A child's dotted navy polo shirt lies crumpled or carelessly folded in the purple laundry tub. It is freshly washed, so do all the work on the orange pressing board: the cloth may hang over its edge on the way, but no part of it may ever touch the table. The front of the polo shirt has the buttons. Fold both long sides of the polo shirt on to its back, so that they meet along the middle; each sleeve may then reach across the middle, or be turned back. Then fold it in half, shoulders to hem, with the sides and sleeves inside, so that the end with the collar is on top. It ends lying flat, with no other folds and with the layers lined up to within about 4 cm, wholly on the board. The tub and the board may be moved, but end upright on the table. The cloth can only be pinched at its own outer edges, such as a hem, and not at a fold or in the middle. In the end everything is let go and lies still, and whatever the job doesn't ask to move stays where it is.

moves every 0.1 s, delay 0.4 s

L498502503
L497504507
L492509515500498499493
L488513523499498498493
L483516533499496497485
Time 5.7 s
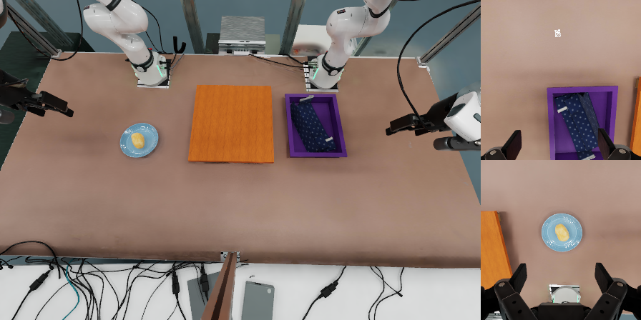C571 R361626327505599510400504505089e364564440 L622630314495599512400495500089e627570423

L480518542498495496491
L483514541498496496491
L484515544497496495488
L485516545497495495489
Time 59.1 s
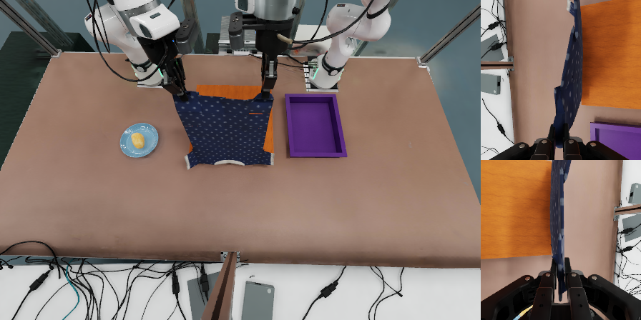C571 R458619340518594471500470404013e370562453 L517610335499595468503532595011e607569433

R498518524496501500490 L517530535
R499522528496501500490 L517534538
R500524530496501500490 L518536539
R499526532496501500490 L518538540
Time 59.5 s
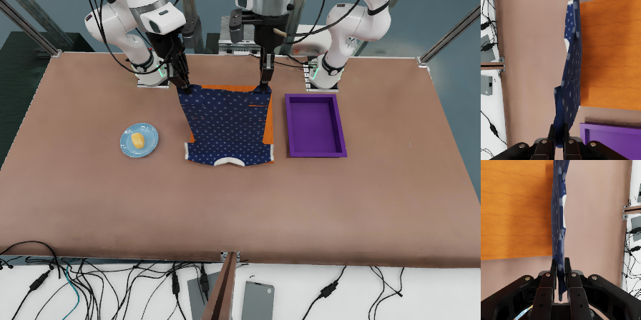C571 R458625350517594471499471404013e366562459 L517616346500595468503532595011e610566442

R499527533496500500490 L518539542499497501490
R499527534496500500490 L518539544499497501490
R499526535496500500490 L518539545499497502490
R499516524496500500490 L519530534500497502490
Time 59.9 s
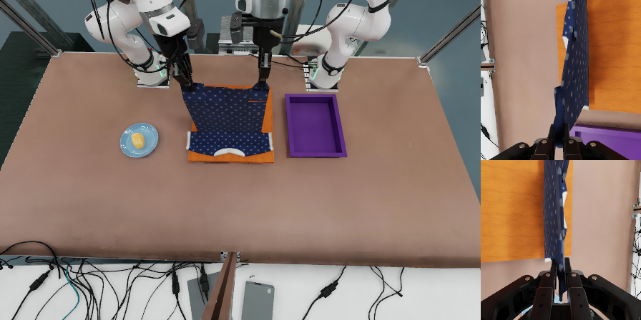C571 R458634359517594471499471404013e362562464 L517624355500595468504532595011e613564449

R499516524497500500490 L520530532500497502490
R500517525 L520531532501497502490
R501521529498501499490 L518534536502497502490
R502524533499500499490 L518538539502497502490
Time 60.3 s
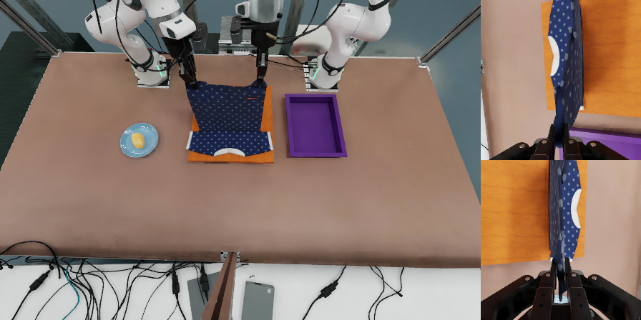C571 R458644370517594471499471404013e359562469 L517633367500595468504532595011e615564457

R502526534 L518539540502496502490
R502525533500500499490 L519539538502496502490
R503525534 L519538538503496502490
R504525534501500498490 L520538537503496502490
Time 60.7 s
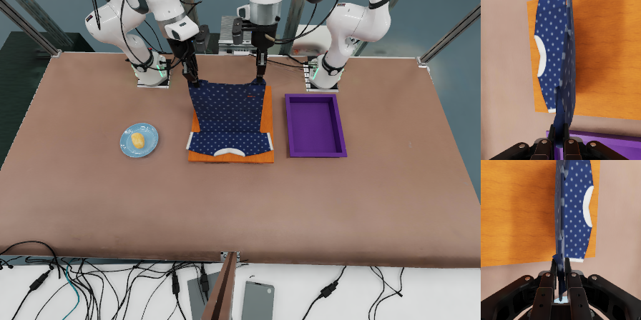C571 R458651378516595472499472404013e357563472 L517641375500595469505531595011e617564462

R505524534501500497490 L520537535503496502490
R505525534501500497490 L520538533501496502490
R505526534500500497490 L519540532500496502490
R505525531499500497490 L519538530499496502490
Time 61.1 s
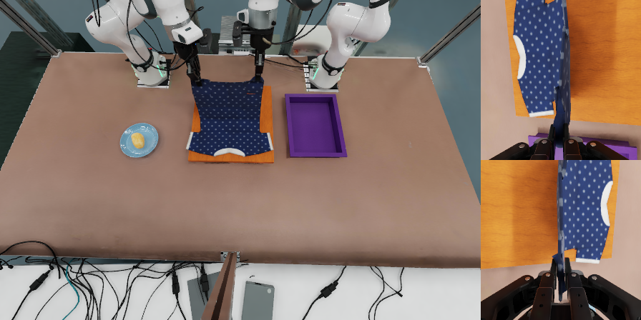C571 R457662388515595474500473404013e356563474 L517651387500596473505527596011e618564466

R505527530497500497490 L520540528497496502490
R505529529496500497490 L521541526496495502490
R505526525495500497490 L521538521495495502490
R505529524494500498490 L522539519494496501490
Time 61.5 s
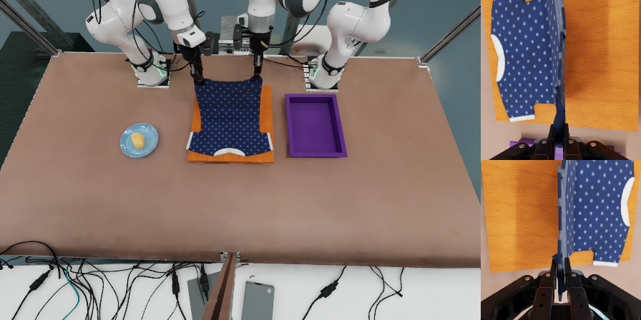C571 R457670397515596475500475403013e355563474 L517660396500597475505525597011e619564468

R506530521493500499490 L523540517492496501490
R506529518493500499490 L523537513492496501490
R508530518494499499490 L522537512492496501490
R509529517494499499490 L522535509492496500490
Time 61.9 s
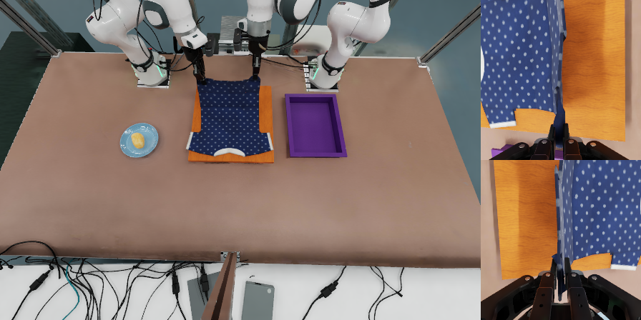C571 R457682407516595474499473404013e357564476 L517673407499597474505526597011e618564470

R510526516495499499490 L520532505492496500490
R511523515496499499490 L519529503493496500490
R512518514497498498490 L518527500494497500490
R512514512498498498490 L517524497496497500490
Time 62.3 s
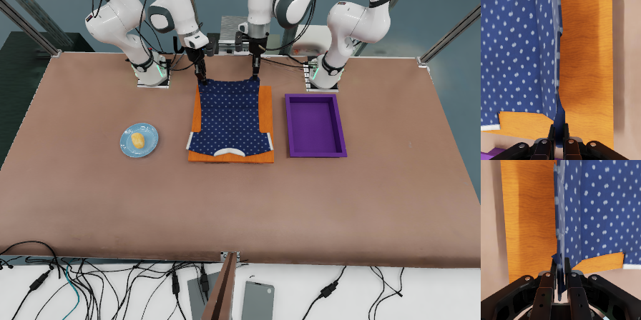C571 R456691414515593467498467406013e360564479 L517683416498595469504531595011e618565472

R512511510498498498490 L517523495497497500490
R511509509499498498490 L517521494498496500490
R512506508 L517519492498496500490
R512506508499498498490 L516518493498496500490
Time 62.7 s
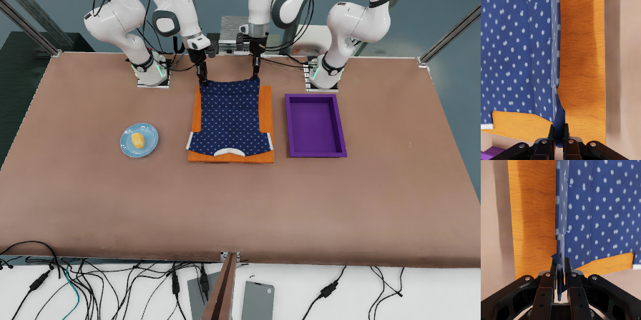C571 R456698418515591462498462407013e366564481 L518688421498593463504537593011e617565473

R512506509499498498490 L516518493498497500490
R512507510499498498490e511499493 L517519494498497500490
R512505509500498497490e509498492 L517518493498497500490
R513503508501498497490 L518516490498496500490
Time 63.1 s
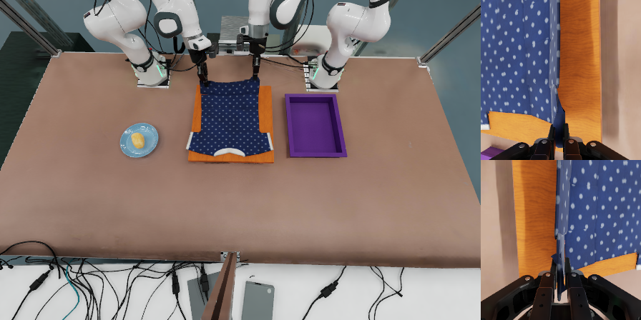C571 R456701420514591460498460408013e369565483 L518691423498592461504539592011e615565473

R513502507502498497490 L517514489499496500490
R513501506502498498490 L517513487499496500490
R513500506502498498490 L517512487499497500490
R513500506502498498490 L517512487500497499490
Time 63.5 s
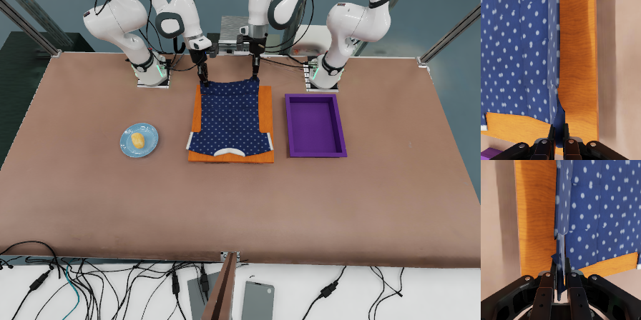C571 R456703421514590458498458409013e371565483 L518693424498592460504540592011e615565473

R512500505502498498490 L516511489
R510499503 L511507492
R507499501 L505502497
R504499500
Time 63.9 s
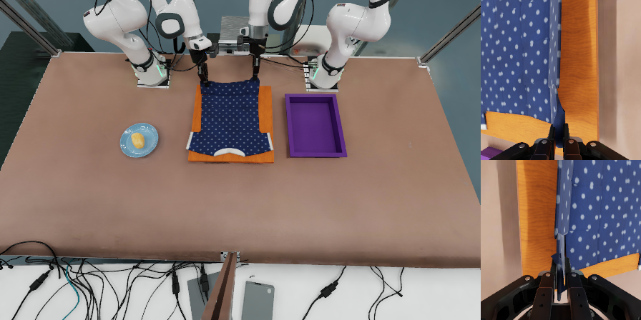C571 R456703422515590458498458409013e371565483 L518693424498591460503541591011e614565473

L499497501
L499497500
R498499499 L499497499
R498499499 L499496499
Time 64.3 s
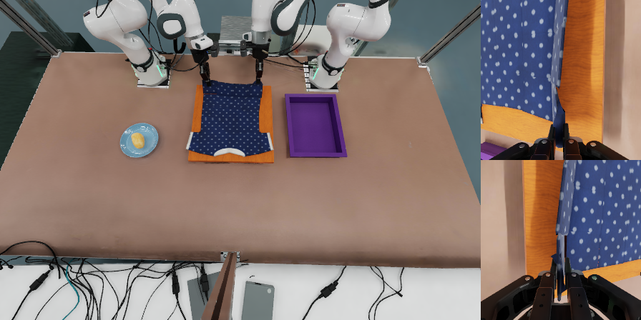C571 R459703423517590460499459409013e372565481 L523697421500592460501540592011e614565473

R498499499 L499496499
R498499499 L499496499
R498499499 L499496499
R498499499 L499497499
R498499499 L499497499
R498499499 L500498499
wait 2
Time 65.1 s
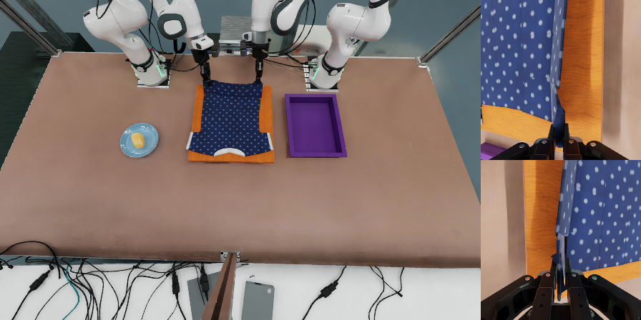C571 R459703423517590460499460408013e373565480 L522697422499592460501540592011e614566473

hold
hold
hold
hold
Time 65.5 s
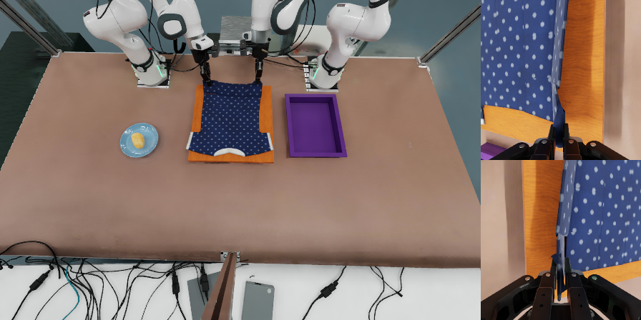C571 R459703423517590460499460408013e373564480 L522696421499591460501540591011e614566474

hold
hold
hold
hold
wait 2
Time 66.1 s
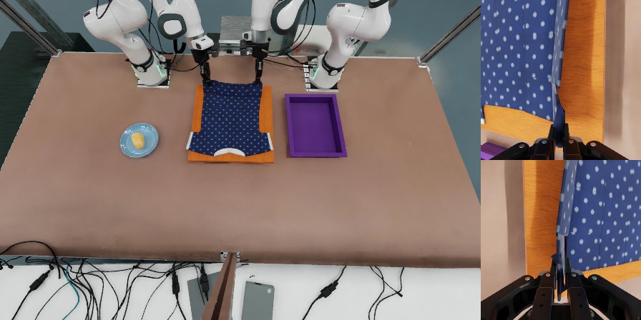C571 R459703423517590460499460408013e373564480 L522696421499591459501541591011e614566474

hold
hold
hold
hold
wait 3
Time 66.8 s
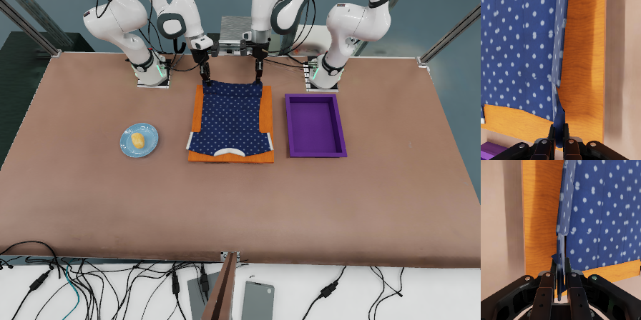C571 R459703423517590460499459409013e372565481 L522696421499591459501541591011e614566474

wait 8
R501501501500501500514 L500500501500500500514
hold
hold
R500501501500501500493 L500500500500500500495
R500501501500501500488 L500500500500500501489
R500501500500501500489 L500500500500500501490
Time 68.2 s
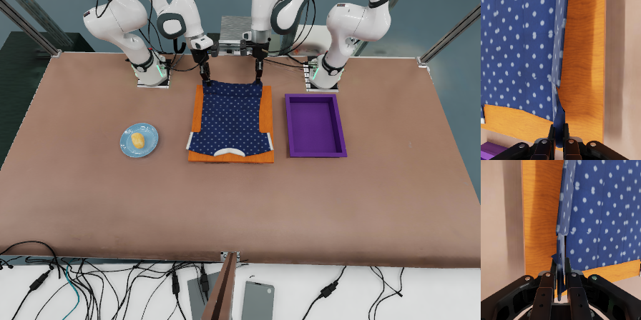C571 R459703423517590460499459409013e372565481 L522696421499591459501541591011e614566474

hold
hold
hold
hold
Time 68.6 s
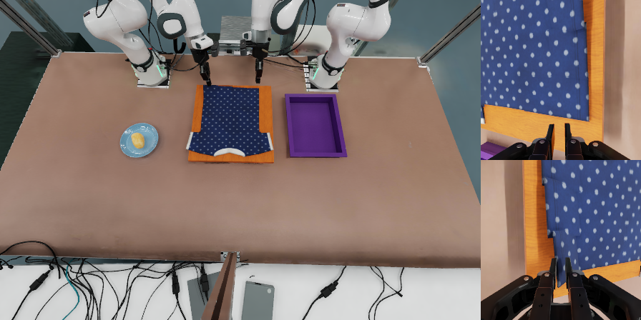C571 R459703423517590460500459409015e372565481 L522696421499591459502541591015e614566474

hold
hold
hold
R501499501500500500514 L501500500500500500514
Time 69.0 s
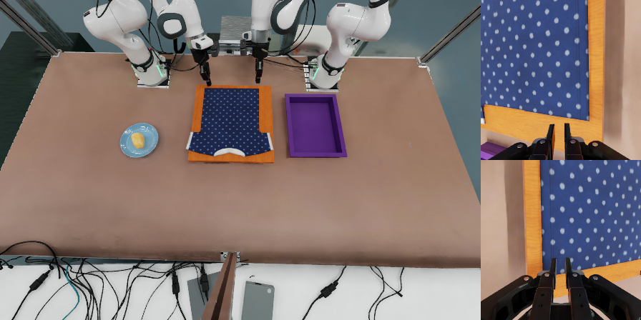C571 R459703423517590459499459409015e372565481 L522696421499591459501541591014e614566474

R501499501501500500514 L501499500500499500514
R501494503504500500522 L501494503503499500523
R501490506507500500510 L501490505506500500510
R500482510512499500511 L501482508511500499511
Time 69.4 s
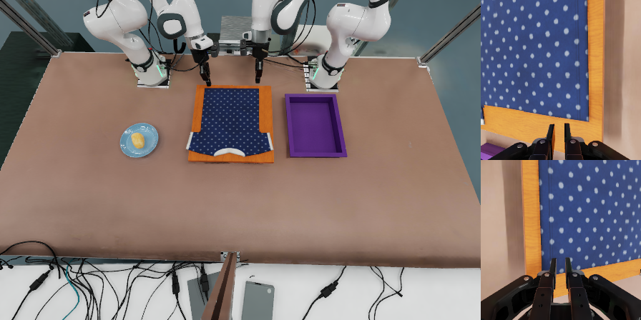C571 R458703423517590459499459409015e372565481 L522696422499591460501540591015e614566474

R499478514516499500500 L503476509514500498500
R497479510517503500500 L504476504515496498500
R495480504516507500500 L502477499514492499500
R494485492512513500500 L502486489511486499500
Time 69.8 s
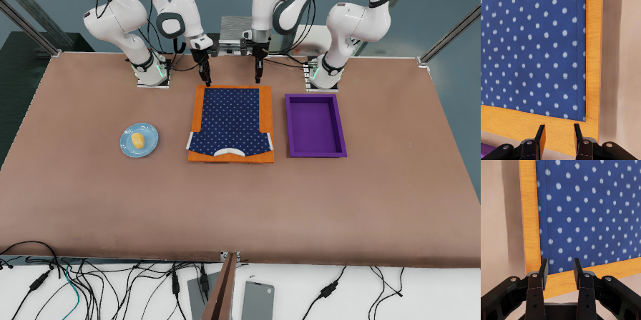C571 R459701423516591462496462407038e370564480 L522695423498593464499536593037e616565474

R492491482510517501500 L502494481508482498500
R491497475508520502500 L503502476507479498500
R491501471507523502500 L502507472506475498500
R492503468506525502500 L500510471507474498500
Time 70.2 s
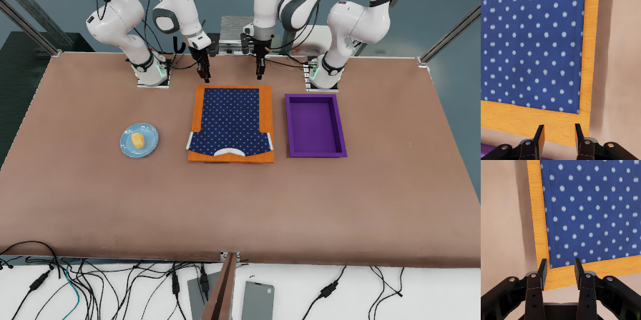C571 R458695425515596477490478403040e361563474 L523689423498597476493524597039e620565475

R493505467507526502500 L499513470507473498500
R494508468508526503500 L497514469507474498500
R495509468508526503500 L497514468507474498500
R496510467509527503500 L496514468507474498500
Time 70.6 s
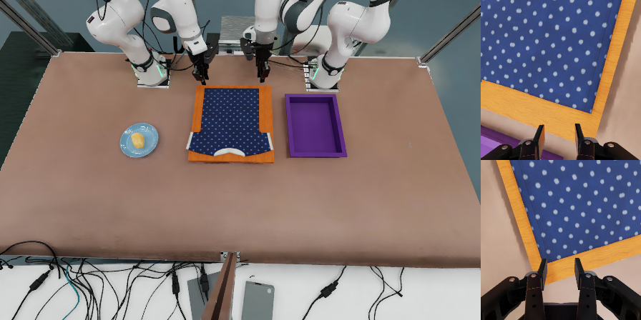C571 R455693418511598481470485406040e360563473 L525686416501598479472521594039e620565473

R497511467509527503500 L496513467506474498500
R498511466508527503500 L495514465506474498500
R499511465507526503500 L495514464506474498500
R501512463506526503500 L492515461505474497500
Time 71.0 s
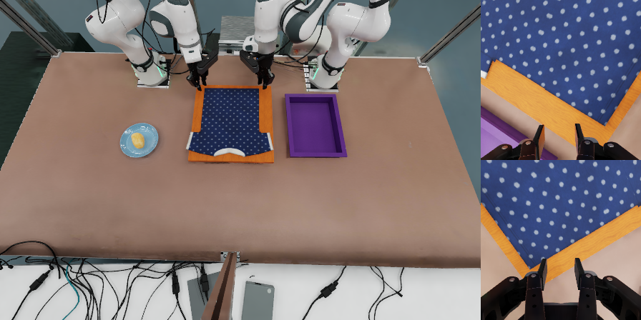C571 R452692409504598483446488417040e364562471 L527688407504598483448517584039e616564467

R502513460505526504500 L490516459505474497500
R503514457504526505500 L487518458505473497500
R504514455503526506500 L486519457505473497500
R504515454503525507500 L486520456505473497500
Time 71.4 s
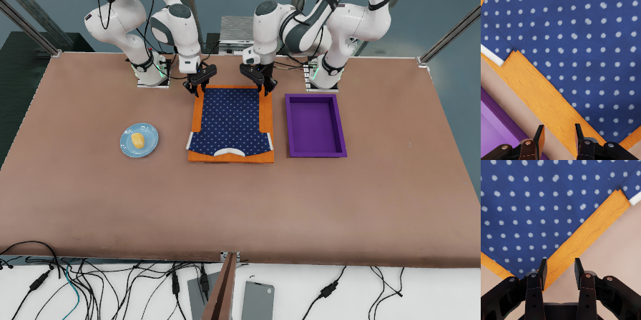C571 R450693399499599488425492435040e370562465 L527690398507599486427515567039e612564458

R504516454503525507500 L486521455505473497500
R504516455502524506500 L487521457504475497500
R503516459502521506500 L488520461504478496500
R502515464502518506500 L489519467503481496500
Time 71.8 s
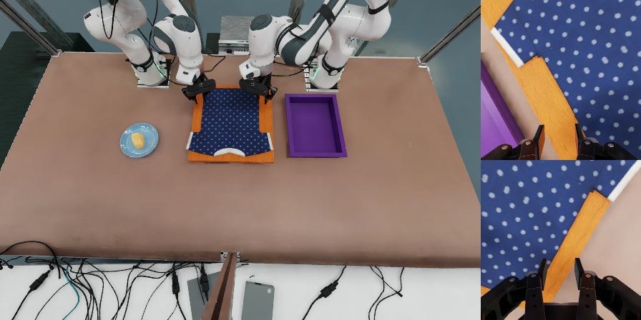C571 R451694389494599492410491458040e376563456 L526692387511599489412515545039e609566444

R500513474501511505500 L491516477503487496500
R499512477501509504500 L492515480502490497500
R498511479500508504500 L494513482502491496500
R496510480500508504500 L496513482502491496500
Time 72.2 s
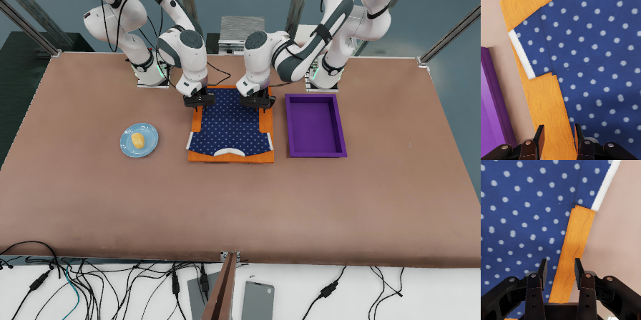C571 R452696379489599496403488481040e381565445 L524694376513599494404514523039e606570432

R496510480500507504500 L497513482502492496500
R496511481501506504500 L497514482502492496500
R495512484501504504500 L498515485502494497500
R495512484500504504500 L498515485502494496500
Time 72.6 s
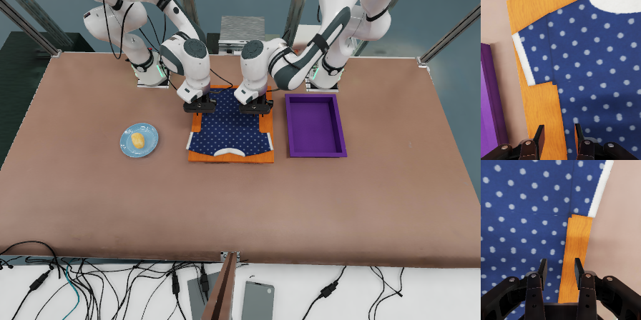C571 R453697374487599498401487491040e383566440 L522696372514599496402514514039e604572426

R495512483500504504500 L498515484501494496500
R495511485500503504500 L498514485501495496500
R495511487500502504500 L498514487501496497500
R495511489500501504500 L500514490502498497500
